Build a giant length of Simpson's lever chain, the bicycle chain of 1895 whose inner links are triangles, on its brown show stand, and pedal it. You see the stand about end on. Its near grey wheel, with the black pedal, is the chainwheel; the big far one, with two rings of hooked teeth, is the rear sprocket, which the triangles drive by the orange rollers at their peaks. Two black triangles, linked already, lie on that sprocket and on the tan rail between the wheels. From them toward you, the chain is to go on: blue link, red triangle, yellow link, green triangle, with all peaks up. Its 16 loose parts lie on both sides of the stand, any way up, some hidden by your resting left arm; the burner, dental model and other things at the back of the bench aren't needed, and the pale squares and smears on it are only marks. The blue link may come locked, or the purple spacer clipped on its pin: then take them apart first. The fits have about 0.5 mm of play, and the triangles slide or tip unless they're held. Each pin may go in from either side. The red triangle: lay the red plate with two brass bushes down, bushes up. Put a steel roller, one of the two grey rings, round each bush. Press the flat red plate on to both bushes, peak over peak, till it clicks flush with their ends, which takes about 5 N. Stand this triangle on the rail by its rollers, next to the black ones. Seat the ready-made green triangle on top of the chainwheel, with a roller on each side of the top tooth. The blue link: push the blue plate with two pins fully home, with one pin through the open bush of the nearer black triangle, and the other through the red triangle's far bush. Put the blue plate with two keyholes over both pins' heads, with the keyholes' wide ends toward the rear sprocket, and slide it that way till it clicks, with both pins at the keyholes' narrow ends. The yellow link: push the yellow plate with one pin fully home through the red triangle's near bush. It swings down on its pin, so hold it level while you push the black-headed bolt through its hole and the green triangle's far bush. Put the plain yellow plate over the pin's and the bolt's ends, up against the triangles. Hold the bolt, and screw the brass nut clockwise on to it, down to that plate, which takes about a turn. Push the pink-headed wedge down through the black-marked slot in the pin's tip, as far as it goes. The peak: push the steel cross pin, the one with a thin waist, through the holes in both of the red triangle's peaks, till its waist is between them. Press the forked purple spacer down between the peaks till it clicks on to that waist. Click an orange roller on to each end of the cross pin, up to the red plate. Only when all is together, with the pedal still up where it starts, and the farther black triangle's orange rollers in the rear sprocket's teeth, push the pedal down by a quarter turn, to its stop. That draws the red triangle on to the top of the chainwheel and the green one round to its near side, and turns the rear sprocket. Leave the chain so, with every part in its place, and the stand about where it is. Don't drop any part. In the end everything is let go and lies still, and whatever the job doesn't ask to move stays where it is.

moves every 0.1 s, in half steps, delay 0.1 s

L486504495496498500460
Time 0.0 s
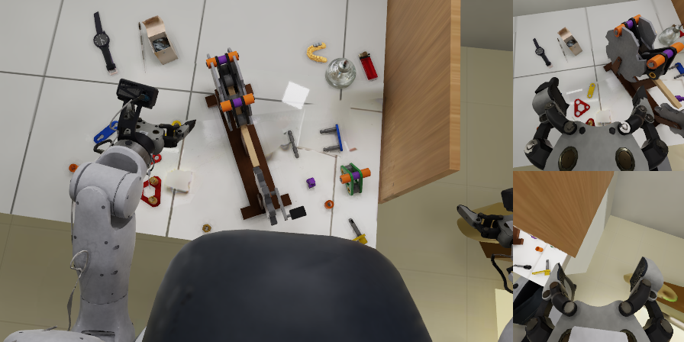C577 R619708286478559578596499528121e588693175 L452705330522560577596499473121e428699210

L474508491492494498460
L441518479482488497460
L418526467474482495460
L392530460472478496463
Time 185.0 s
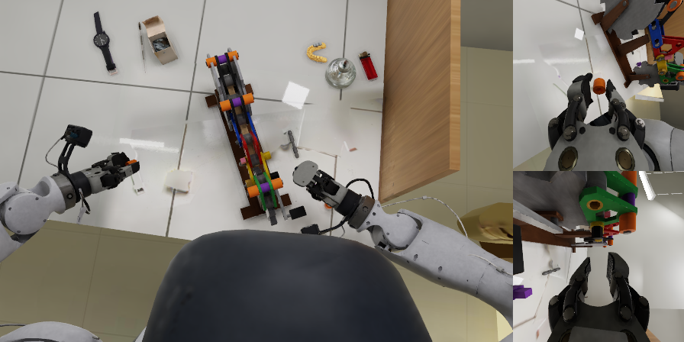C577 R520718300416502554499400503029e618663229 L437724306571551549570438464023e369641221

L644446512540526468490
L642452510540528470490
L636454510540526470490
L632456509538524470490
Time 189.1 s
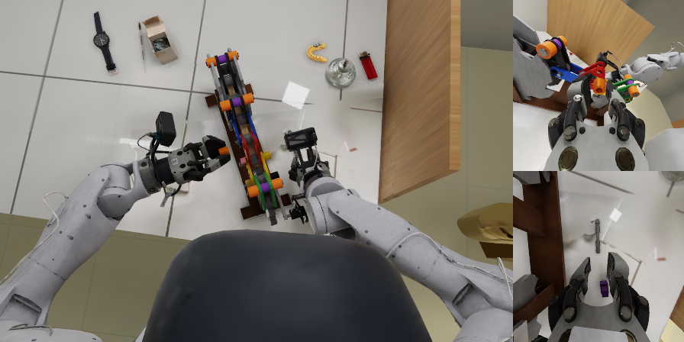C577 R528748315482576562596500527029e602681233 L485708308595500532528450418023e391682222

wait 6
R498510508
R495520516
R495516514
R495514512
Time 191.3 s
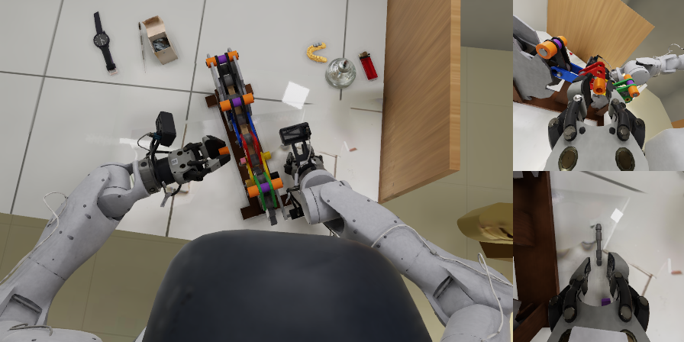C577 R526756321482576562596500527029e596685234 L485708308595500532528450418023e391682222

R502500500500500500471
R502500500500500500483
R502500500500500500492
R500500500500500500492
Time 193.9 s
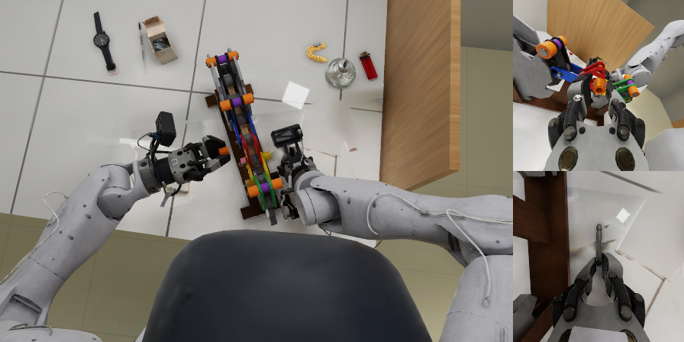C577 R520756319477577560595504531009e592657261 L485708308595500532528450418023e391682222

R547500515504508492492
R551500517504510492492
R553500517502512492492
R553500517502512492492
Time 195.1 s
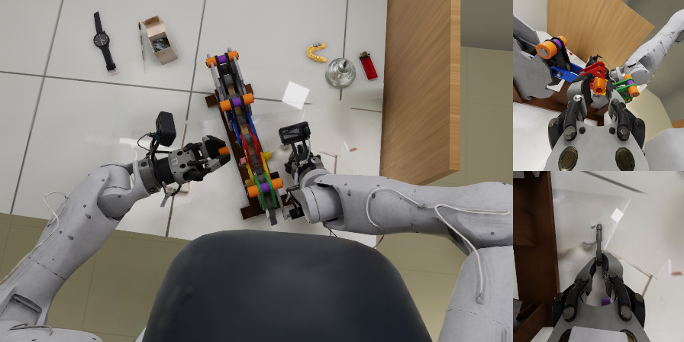C577 R526756321482577562596500528009e590650264 L485708308595500532528450418023e391682222

R502482498502498500492
R502464498
R498440502506488496492
R496426502508480494492
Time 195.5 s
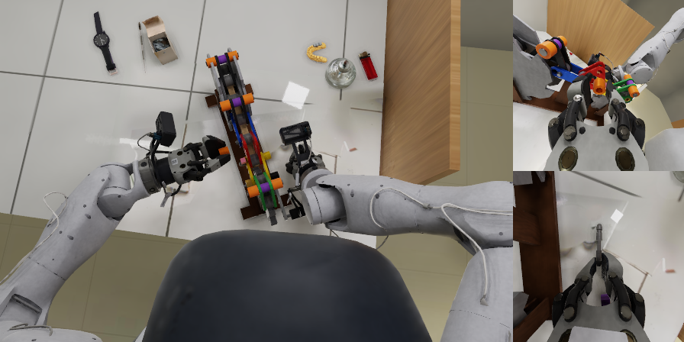C577 R526750320480576562595499531009e592645264 L485708308595500532528450418023e391682222

R496412502515464491492
R496406502521452487492
R498404502523446485492
R496408500521444487492
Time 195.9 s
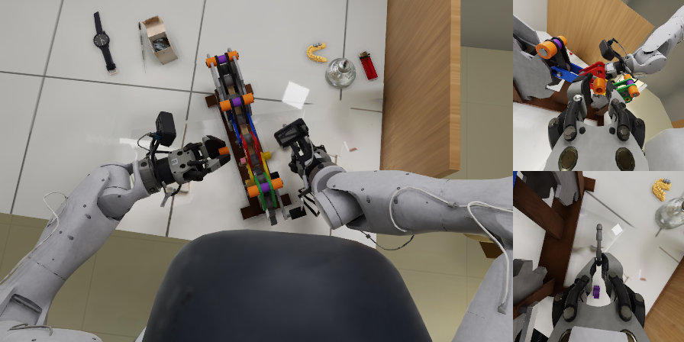C577 R524732319466570562580487559009e594629264 L485708308595500532528450418023e391682222

R496414502521444487492
R494422502521444487492
R490430499519444489492
R486434501517442489492
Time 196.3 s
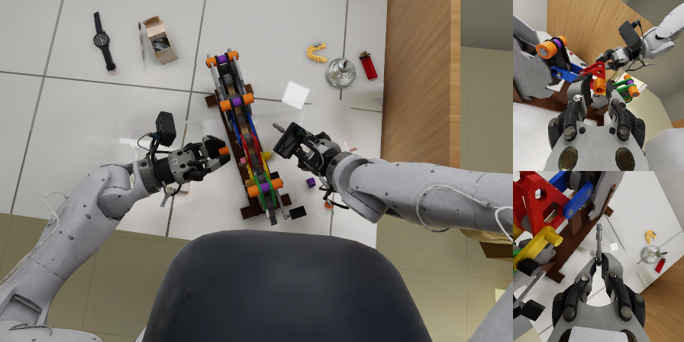C577 R521717318446566552547473584009e595613261 L485708308595500532528450418023e391682222

R488442503519442489492
R488446505519444489492
R490460503517444489492
R490466507519442491492
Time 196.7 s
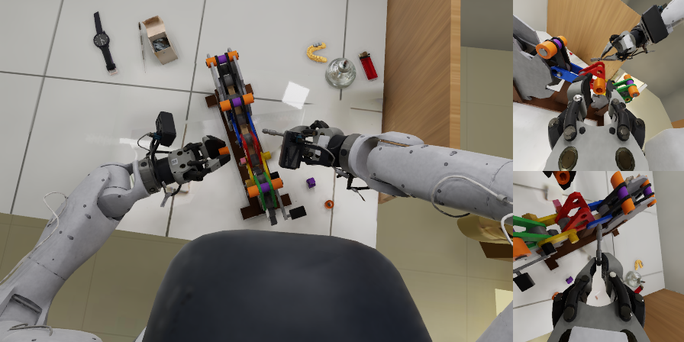C577 R518707317432565533507460592009e591604259 L485708308595500532528450418023e391682222

R498486508517448491492
R502500508517452491492
R502510506510466493492
R502512504506480494492
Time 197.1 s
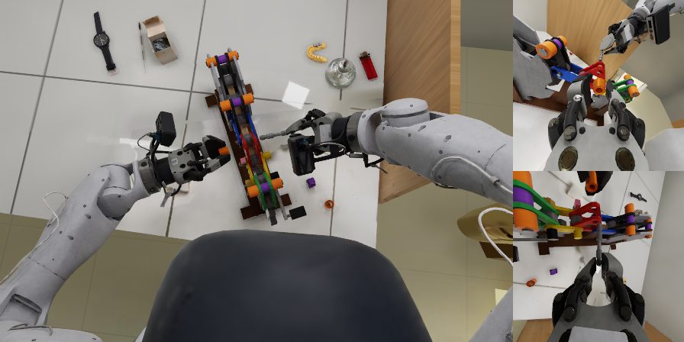C577 R517705318427566517475451583009e587603261 L485708308595500532528450418023e391682222

R500508500502492498492
R500504498
hold
hold
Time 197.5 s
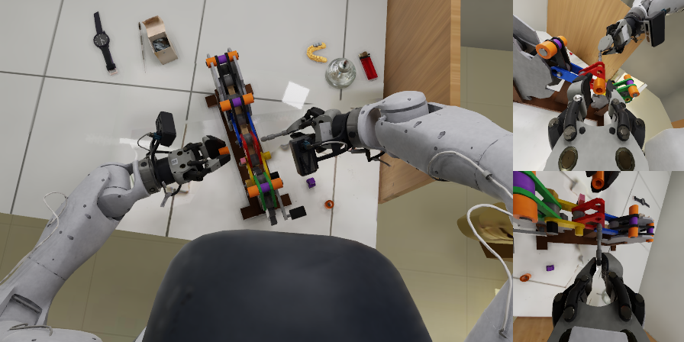C577 R517706318427567515471450582009e586604262 L485708308595500532528450418023e391682222

hold
R492502496500498500492
R486502495
R486502495
R488502495
R488502495
R486500495
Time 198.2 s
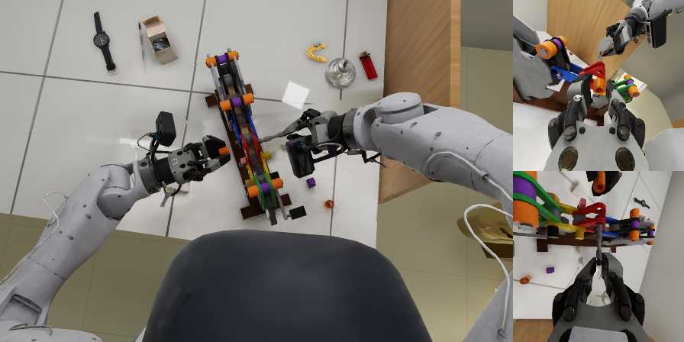C577 R515707318427567514471450582009e585604262 L485708308595500532528450418023e391682222

R486500495
R490500497
R496500498
hold
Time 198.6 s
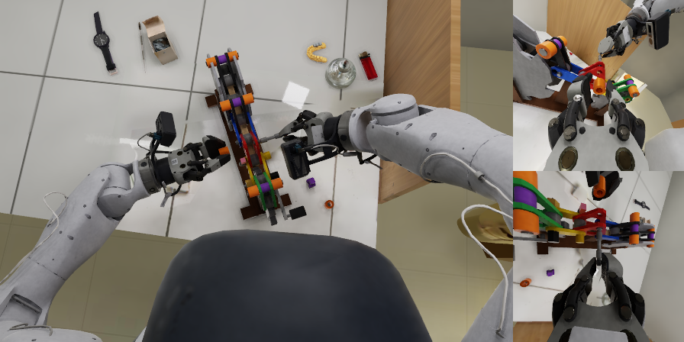C577 R514707317427567514471450582009e584604263 L485708308595500532528450418023e391682222

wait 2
R492500498
R484498495
R478498495
R478498495
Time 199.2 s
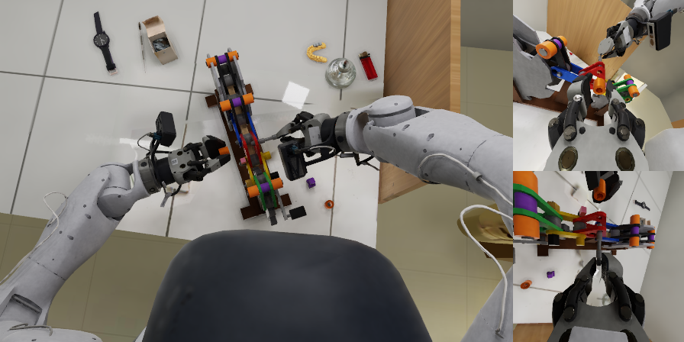C577 R511707316427567514471451582009e584604263 L485708308595500532528450418023e391682222

R480498495
R482498493
R480498491500498500492
R477496489
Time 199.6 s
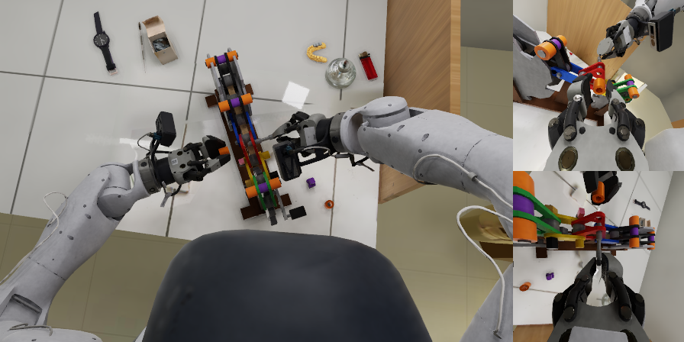C577 R510707317428568516471450582009e582603263 L485708308595500532528450418023e391682222

R473496486
R471496486
R477496489
R483496489
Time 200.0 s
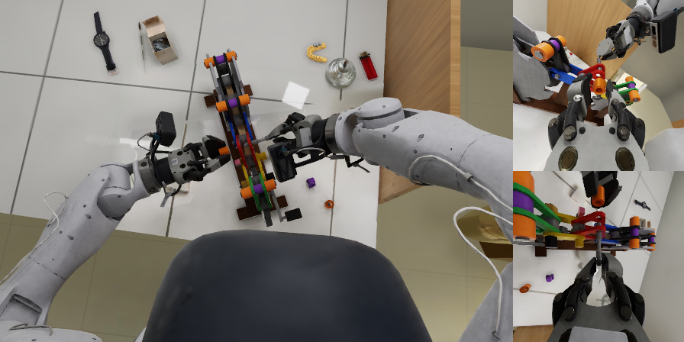C577 R508707316429568516470450582008e581603263 L485708308595500532528450418023e391682222

R486496491
R486496491
R486496491
R486496491
R486496491
R486496491
R486496491
R486496491
R486496491
R486496491
R486496491
R486496491
R481496489
R477496487
R473494484
R473494484500498502493
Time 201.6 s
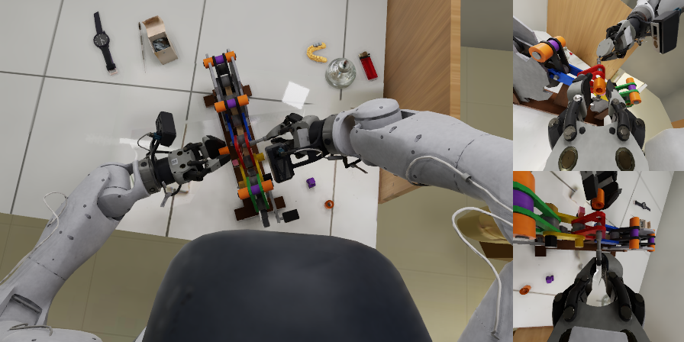C577 R507707316429568516471450582008e581603263 L485708308595500532528450418023e391682222

R473494484
R473494484498500502493
R479494487
R483494489
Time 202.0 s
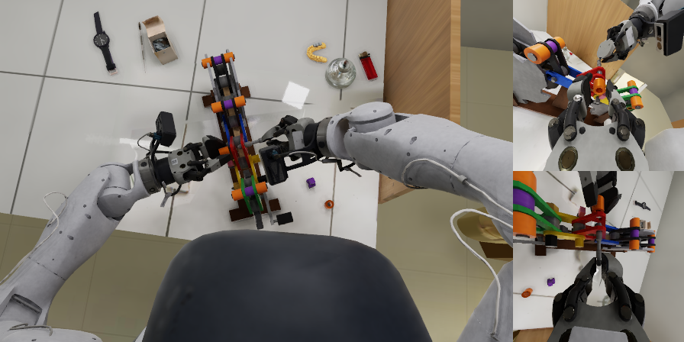C577 R504707314429569517472451582008e580602263 L485708308595500532528450418023e391682222

R486494491
R486494491
R486496491
R486496491
R486494491
R486494491
R486496491
R486496491
R486494491
R486494491
R486496491
R490496493
R496494496500496500493
R496494496
R500496498
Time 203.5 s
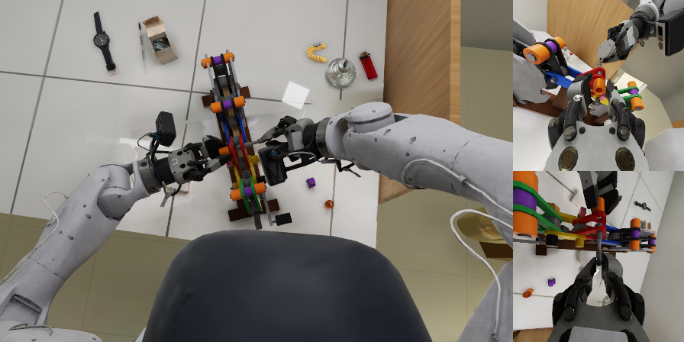C577 R505706314429569516471451582008e580602263 L485708308595500532528450418023e391682222

R506498500502498498493
R506498500
R506498502
hold
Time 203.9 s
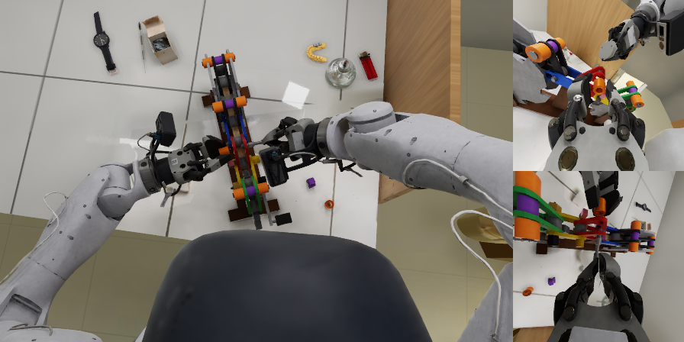C577 R505706314430569516470451582000e580602263 L485708308595500532528450418023e391682222

R500500500
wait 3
R500500500500500500532
R500500500500500500532
R500500500500500500524
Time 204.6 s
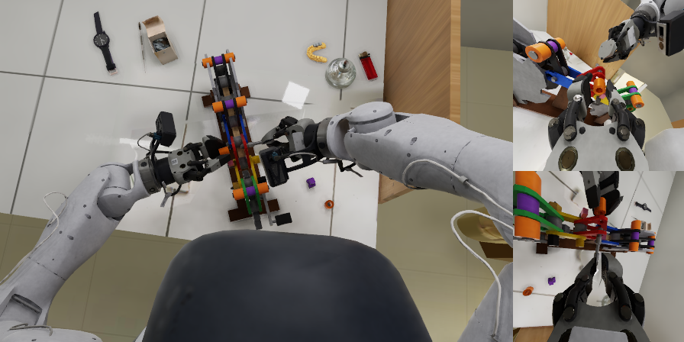C577 R505706314430569516470451582026e580601263 L485708308595500532528450418023e391682222

R500500500500500500506
hold
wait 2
R502504502492500504500 L488500499500504500490
R504510504482502507500 L476498497500510500490
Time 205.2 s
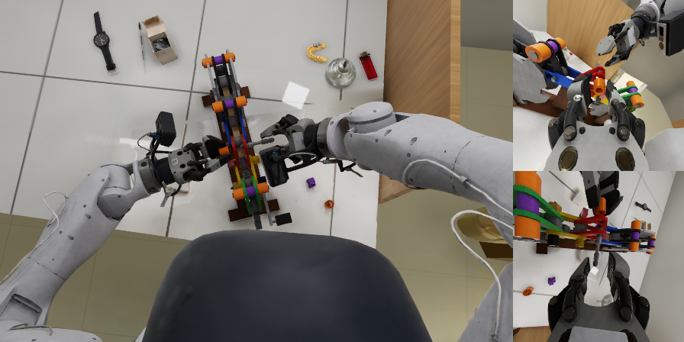C577 R505706314429569514470452582032e580603263 L485707308595499531526450417023e391681222

R504514506479504509500 L470502500500510500490
R502514506484504507500 L474502501500508500490
R502512504488502505500 L480502501e483478519
R502512504486502507500 L490502501e483478519
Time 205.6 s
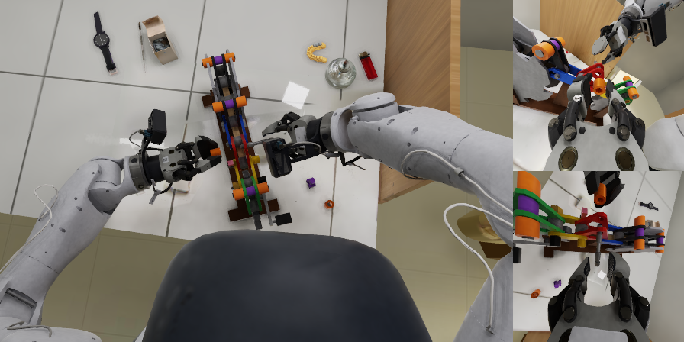C577 R506708315426567507473461588032e580607265 L480707307597499525521450416023e389679225

R502512502483504509500 L496504500
R502512504486504507500
R502512504486502505500
R502512504484502507500
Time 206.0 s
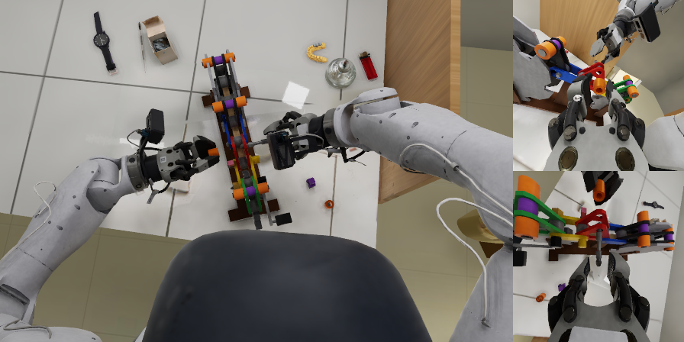C577 R506710315423564502476469592032e580611267 L480707307597499525521450416023e387677226

R502510502488502505500 Le489486513
R502508502494502502500 Le491486514
hold
hold
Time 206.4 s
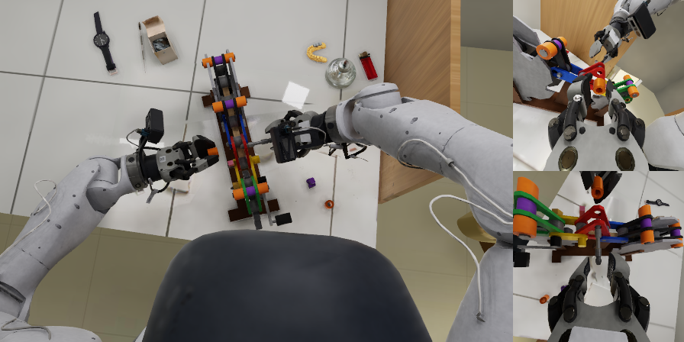C577 R507712316422563499478474594032e580614268 L479708307597500525522450416023e386675227

hold
hold
hold
hold
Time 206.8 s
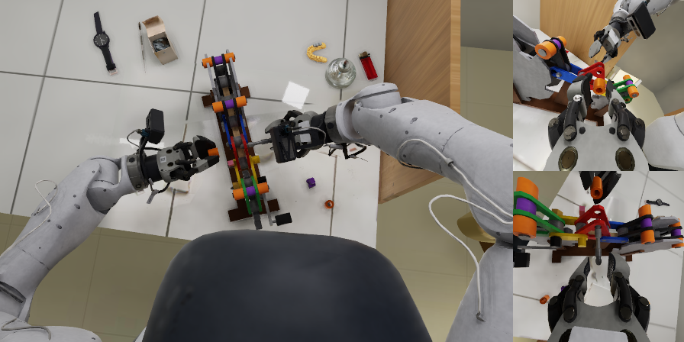C577 R507712316422563499478474594032e580614268 L480708307597499525521450416023e386675228

hold
hold
R498500500
R498500500
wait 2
R498500500500500502468
R498500500500500502468
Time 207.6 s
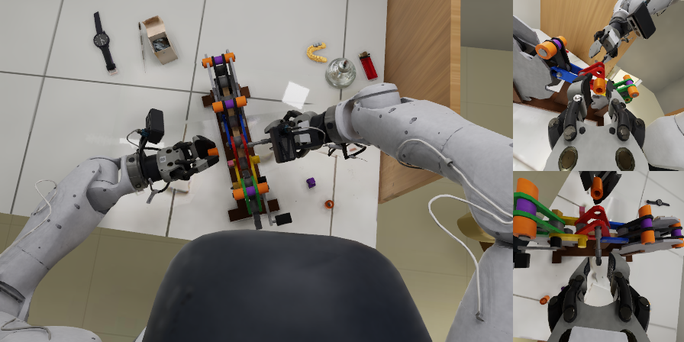C577 R506712315422562499478474594019e580614268 L479708307597499525521450416023e386675228

R500500500500500500481
R500500500500500500491
R500500500500500500491
R500500500500500500491
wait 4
R502496500502502492491
R502492500505502484491
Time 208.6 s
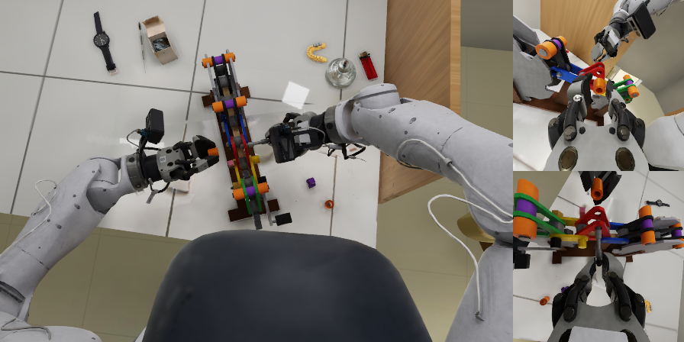C577 R506712315423563499478475594010e579613268 L479708307597499525521450416023e386675228

R502490498505502480491
R502490498505502482491
R504490498505502482491
R504488498505504482491
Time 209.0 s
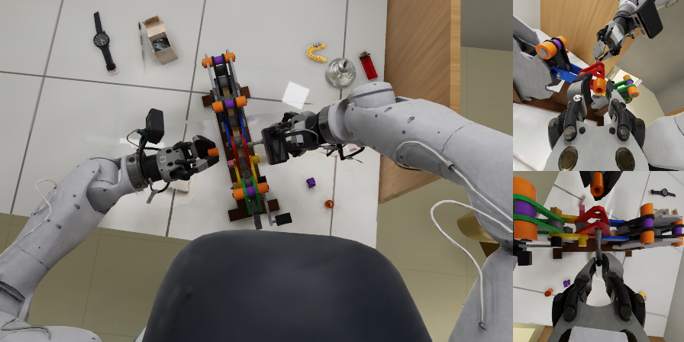C577 R507710315431573503477474594010e577606266 L479708307597499525521450416023e386675228

R502488498505504480491
R502488498505502480491
R500492500503500488491
hold
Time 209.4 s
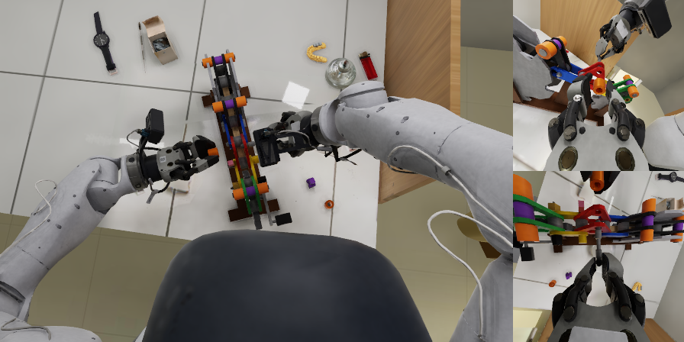C577 R507708315441580506476475594010e574601264 L479708307597499525521450416023e386675228

hold
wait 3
R500498500500502498491
hold
R498498500
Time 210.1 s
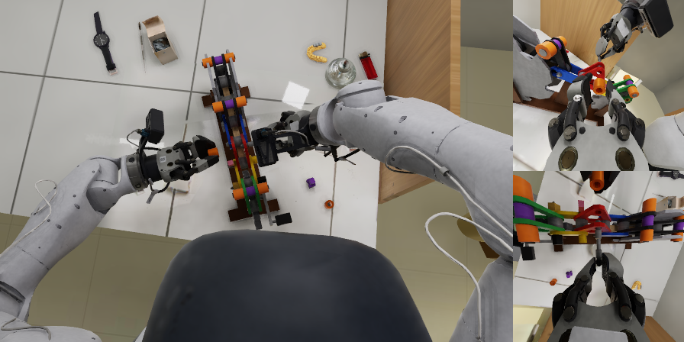C577 R507708315441581507476475594010e573600264 L479708307597499525521450416023e386675228

R496500500
R496500500
R496500500
R496500498
R494500498
R496500498
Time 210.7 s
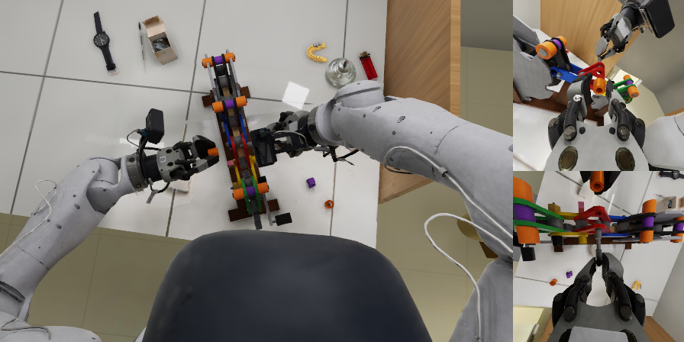C577 R506708315441581507476475594010e573599264 L479708307597499525521450416023e386675228

R498500498
R498498498
R496498498
R496498500
R496500500
